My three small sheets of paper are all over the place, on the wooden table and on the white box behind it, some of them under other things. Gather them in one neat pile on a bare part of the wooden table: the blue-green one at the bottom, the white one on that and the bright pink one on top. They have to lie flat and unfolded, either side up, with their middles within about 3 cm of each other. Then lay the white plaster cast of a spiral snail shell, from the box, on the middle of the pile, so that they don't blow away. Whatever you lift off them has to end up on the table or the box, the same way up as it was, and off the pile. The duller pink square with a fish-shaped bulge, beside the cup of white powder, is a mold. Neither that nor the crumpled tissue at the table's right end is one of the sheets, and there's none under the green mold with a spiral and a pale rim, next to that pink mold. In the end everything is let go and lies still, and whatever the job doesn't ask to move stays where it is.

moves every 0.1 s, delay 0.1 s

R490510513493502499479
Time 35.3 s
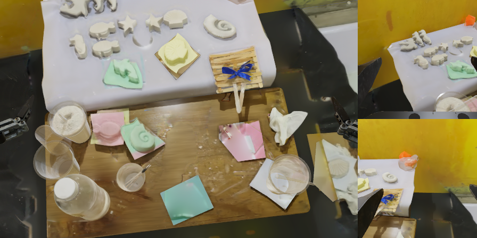C570 R583665325473525593596500528102e593675169 L416666324522526594597503476101e404678171

R480519527487504498479
R461524531481504497460e602440558
R454536525474505495460e609419592
R454542498467507492461e592409608
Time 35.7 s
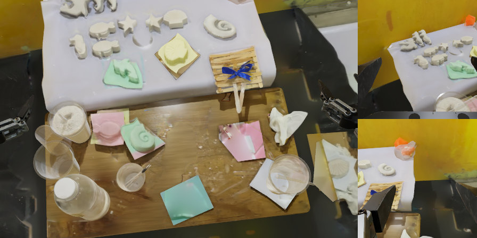C570 R577670333479538590598503522075e609669180 L416666324522526594597503476101e404678171

R458545474462509490478e561432617
R466544445458511488491e531460611
R472541425456511486500e516461610
R475535411457509485500e517421608
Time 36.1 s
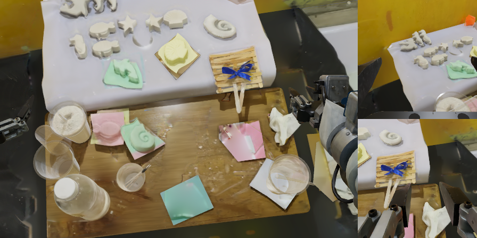C570 R559683329487569571599508510037e629650214 L416666324522526594597503476101e404678171

R479530403459508484500e512387604
R491529401461509484500e504375592
R504530398461512482500e495377583
R518527406465513481500e490388568
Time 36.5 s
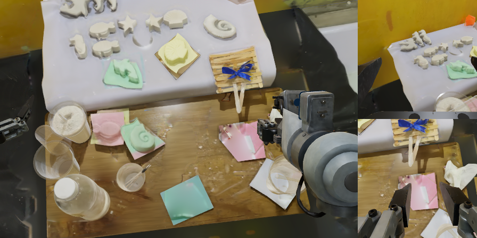C570 R544690313488586550599509509037e631636239 L416666324522526594597503476101e404678171

R527521417470513481500e487401554
R533513440479512483500e489424534
R529505466489508488500e493451516
R513499494498502495500
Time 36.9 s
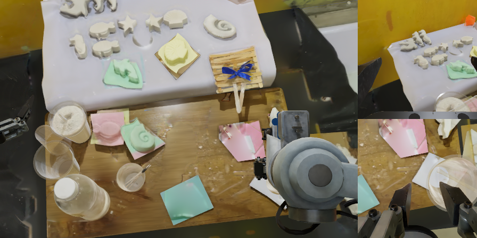C570 R548696290506597524600495498037e628613255 L416666324522526594597503476101e404678171

hold
hold
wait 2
R500515500
R499530500
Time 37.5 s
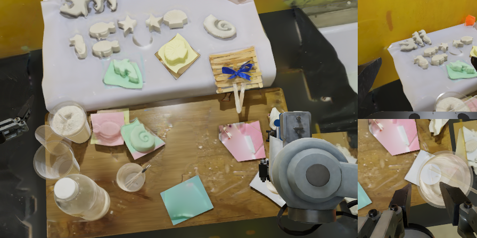C570 R550697290508597524600492497037e627610256 L416666324522526594597503476101e404678171

R499534495
R499530495e495502510
R500522497e495496510
R501515499
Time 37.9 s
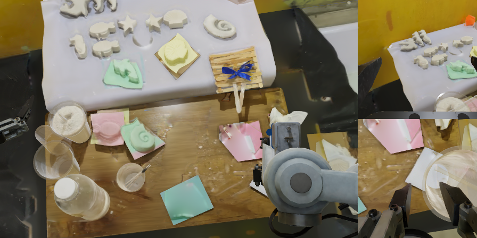C570 R549708289508597523600493497037e626612258 L416666324522526594597503476101e404678171

R501507501500501499463
R500503500500501500463
R500501499500500500475
R500501499500500500494
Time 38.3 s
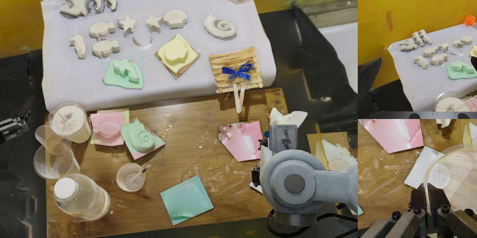C570 R549711289509597523600492497004e625612260 L416666324522526594597503476101e404678171

hold
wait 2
R500494499
R500487499
R500475501
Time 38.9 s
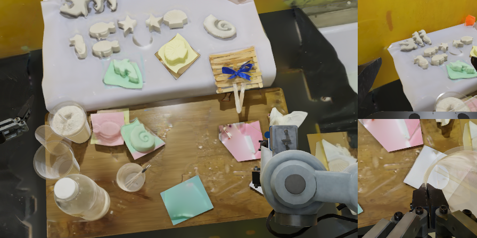C570 R549710288509597522600492497003e625611260 L416666324522526594597503476101e404678171

R500468504e501477494
R499478505e500481497
R500491505
hold
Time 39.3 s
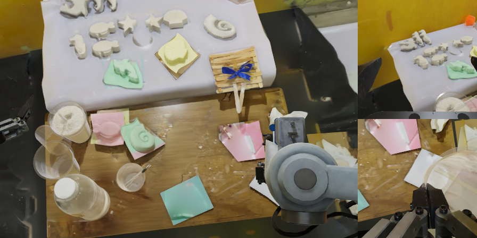C570 R549701289509597523600492496003e625606258 L416666324522526594597503476101e404678171

hold
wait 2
R486498509501496500498
R472497518503493500498
R460497527505490501498
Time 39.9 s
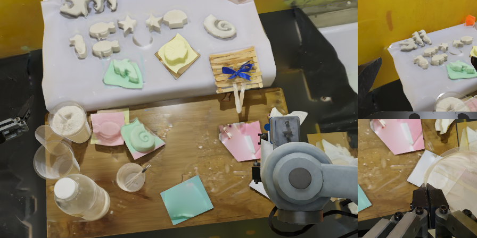C570 R548701290508597523600492499003e624605260 L416666324522526594597503476101e404678171

R456497529506489502498
R454497530504488501498e465489538
R454497530502488500498e462487536
R455496533501488500498
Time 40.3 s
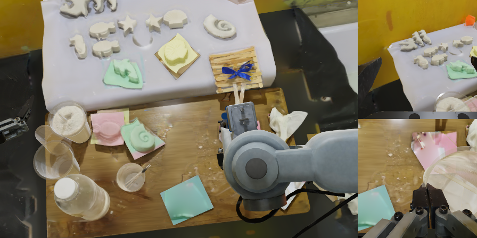C570 R527700301501595531598493517003e609602278 L416666324522526594597503476101e404678171

R455496533501488500498
R454496534501489500498
R453496532500489500498
R456501531498488499498
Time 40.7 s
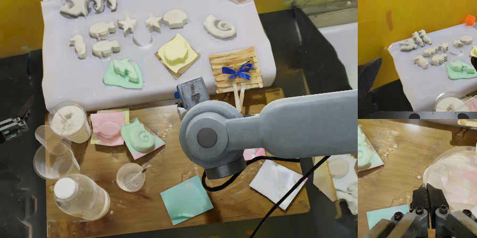C570 R510698312497595531594492533003e596599288 L416666324522526594597503476101e404678171

R457506530497488498498
R472518522496494498498
R485526514496499499498
R497526506497501499498
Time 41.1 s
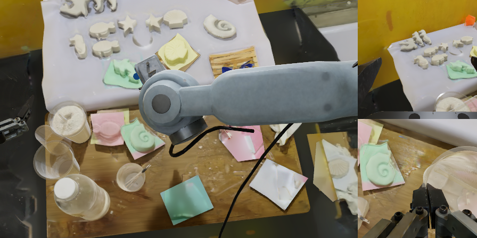C570 R493702322494596526588492547003e581601296 L416666324522526594597503476101e404678171

R500521502
R501515500
R501513499
R500507500
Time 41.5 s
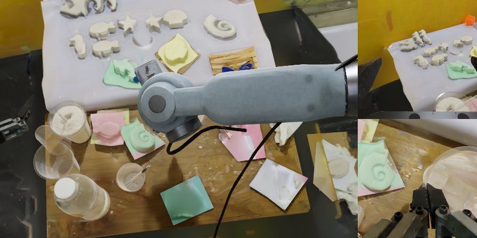C570 R493710323495597524588493547003e578605297 L416666324522526594597503476101e404678171

R500503500
hold
hold
R500501501500500500526
R500501501500500500526
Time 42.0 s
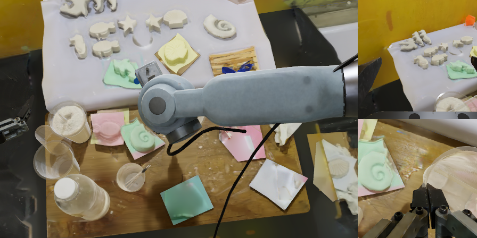C570 R493711323495597524588493547005e578606297 L416666324522526594597503476101e404678171

R500501501500500500521
R500501500500500500506
hold
hold
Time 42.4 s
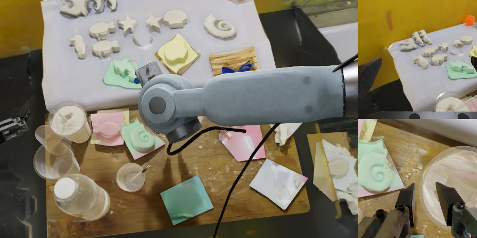C570 R493711323495597524588493547027e578606297 L416666324522526594597503476101e404678171

hold
R500481500
R500461500502500501500
R517459492503496502500
R536471477501492501500
R548499465497489500500
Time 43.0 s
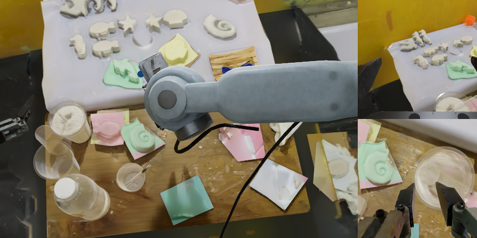C570 R498700321493597525587493550027e586601293 L416666324522526594597503476101e404678171

R549517463495488500500
R554530459494489499500
R552530459495489500500e550507456
R551530457495489501505e538480455
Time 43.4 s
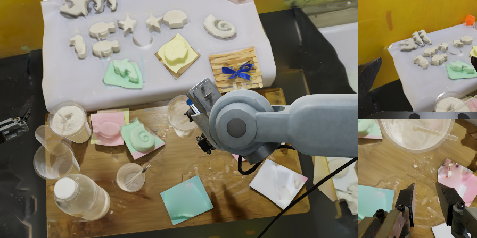C570 R518706308489598519577496563027e607602279 L416666324522526594597503476101e404678171

R553528459496489500505
R555527461497488500505
R554528460496488500500e523476454
R547524466496492500500e519486460
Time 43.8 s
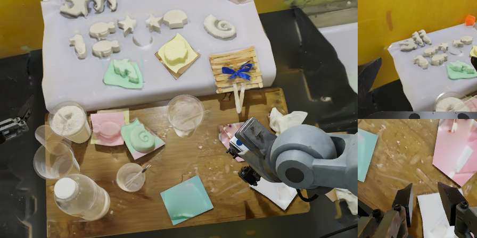C570 R539718294485598513564500577032e621595261 L416666324522526594597503476101e404678171

R538520473497496500500
R526514481498497501500
R519510485498497501500
R510504494e498490497
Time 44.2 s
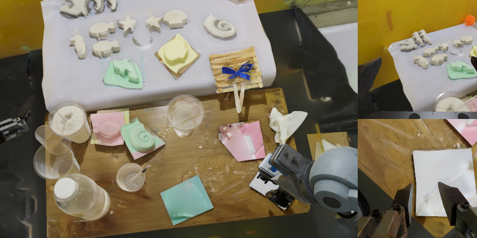C570 R552725284484598508557503582033e628593248 L416666324522526594597503476101e404678171

R504501499e494488506
R501499502
hold
hold
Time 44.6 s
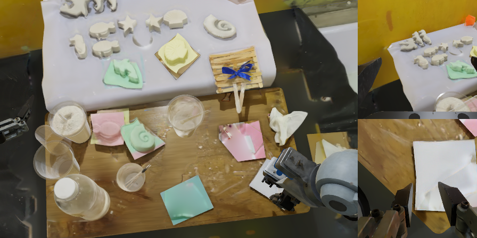C570 R554726283483598507557504582033e627591248 L416666324522526594597503476101e404678171

hold
R500502501
R499505500
R499506499e488488518
R498506499e484483523
R501507499501500499500
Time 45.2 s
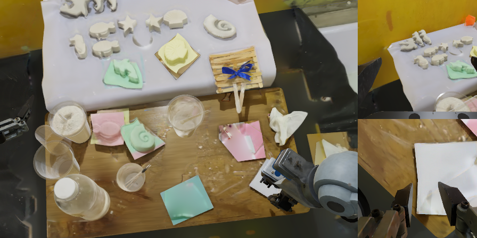C570 R553728283483598508557504582033e625589251 L416666324522526594597503476101e404678171

R501506499
R500506496e486489518
R499507498e481485523
R502506499
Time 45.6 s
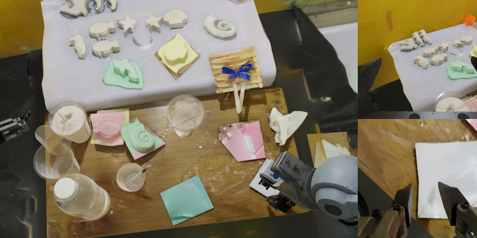C570 R553730283483598508558503582033e621586257 L416666324522526594597503476101e404678171

R501506500
R500507499e490497514
R500506500e488495515
R502507498
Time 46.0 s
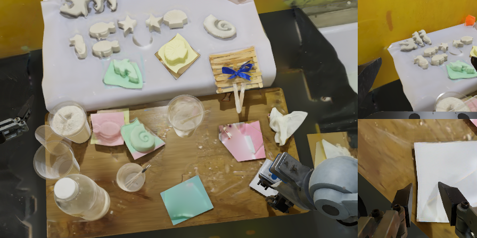C570 R553732283483598509557503582033e616584262 L416666324522526594597503476101e404678171

R501508498
R500506499
R500500500
R500500500
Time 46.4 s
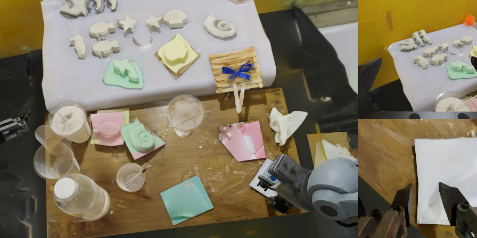C570 R553734283484598508557503582033e615584265 L416666324522526594597503476101e404678171

hold
hold
R500500499500500500466
R500499500500500500466
R501488501500500500477
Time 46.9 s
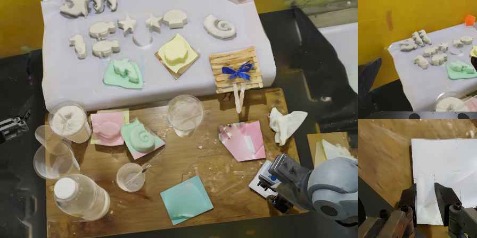C570 R553734283484598509557502582022e615583264 L416666324522526594597503476101e404678171

R502476503500500500479
R502461506501500500479e496462475
R503453506502500500479e492454468
R503448506503500500490
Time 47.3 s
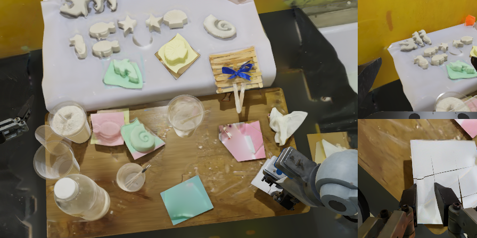C570 R554723284483598509557503582022e615574257 L416666324522526594597503476101e404678171

R503448504504500500490
R501468503503500500490
R500489500e493487492
R500499498e493493503
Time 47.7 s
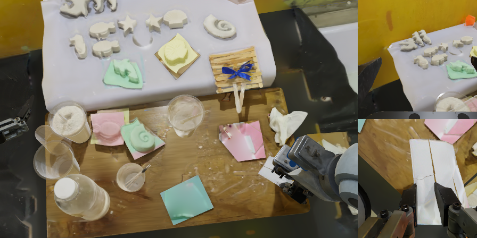C570 R555708286483598512557499582022e613562243 L416666324522526594597503476101e404678171

hold
hold
hold
hold
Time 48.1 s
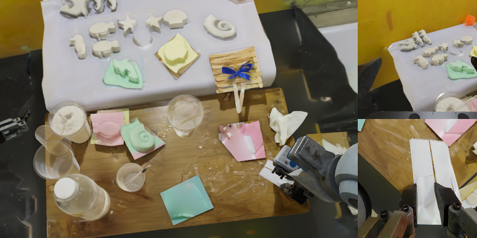C570 R555708286484598512557499582022e611560245 L416666324522526594597503476101e404678171

R496509515495495497540
R492518530491489494540
R489527544487483491522e434503587
R486533544483480490500e414510591
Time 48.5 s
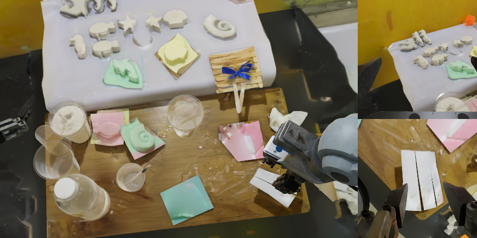C570 R552712291488599500548505587050e602562259 L416666324522526594597503476101e404678171

R486533523482479488482
R487531498482479488485
R486527470480478488490e432528543
R487524458480478489500e436532535
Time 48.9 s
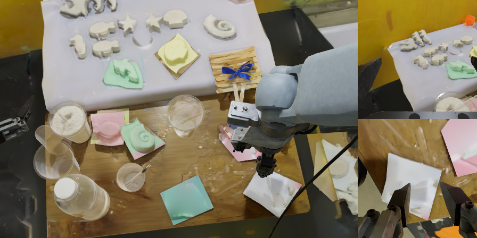C570 R547724294509596473523524594037e571568286 L416666324522526594597503476101e404678171

R488522447481479489500
R489521441483481490500
R489517447485484492500e475541518
R492513455487488496500
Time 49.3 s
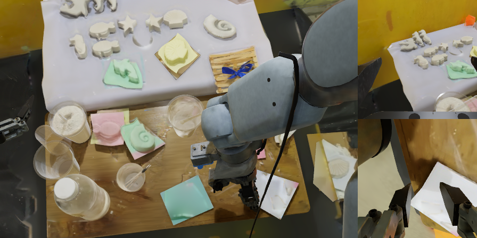C570 R544732276531585458504543590036e550580295 L416666324522526594597503476101e404678171

R492511470491494501500
R500500500500500500500
R500500500500500500500
R501501500
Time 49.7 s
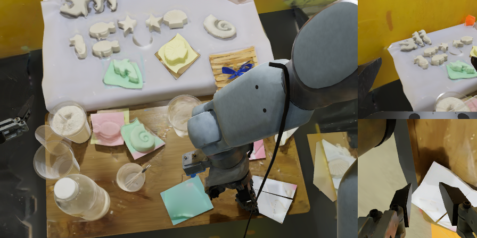C570 R544731273540581457498547588035e549584297 L416666324522526594597503476101e404678171

R501499503
R500500503
hold
hold
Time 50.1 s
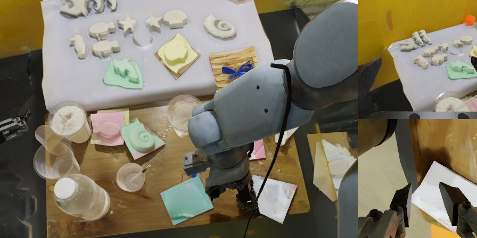C570 R544731273540581457498548588035e549585297 L416666324522526594597503476101e404678171

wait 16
R502487502505492507500
R503475504510484515500
R504473500509479520500
R508478496508477519500
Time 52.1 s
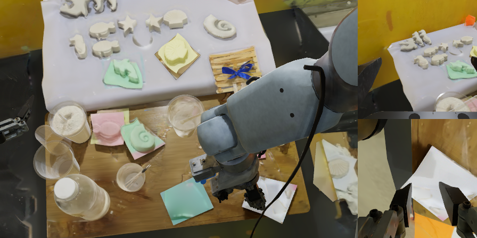C570 R546726277535589471479538590035e557575292 L416666324522526594597503476101e404678171

R512488494506476518500
R512495493503476518500
R516502492496477518500e544491477
R519504494492477518500e545498479
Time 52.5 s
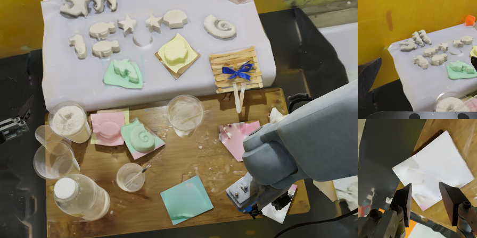C570 R550722279519598489441521578035e572563282 L416666324522526594597503476101e404678171

R521506497491479518500
R522506500491479518500
R520506500492482517500
R518505500493486516500e538516485
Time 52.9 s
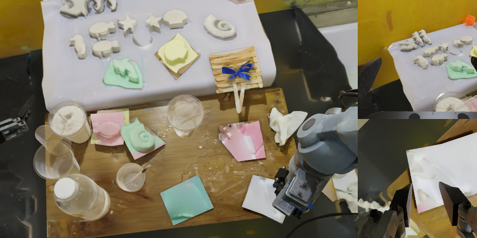C570 R558725278500598481415510552035e588564275 L416666324522526594597503476101e404678171

R509502498495492510500e525512490
R502500498497499504500
R495498495498499502500
R495498494498499502500
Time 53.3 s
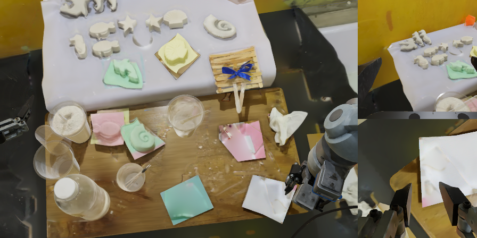C570 R562726280492597477410504544035e597567272 L416666324522526594597503476101e404678171

R495498493498499502500
R496498493497499502500
R498499496
R499499499
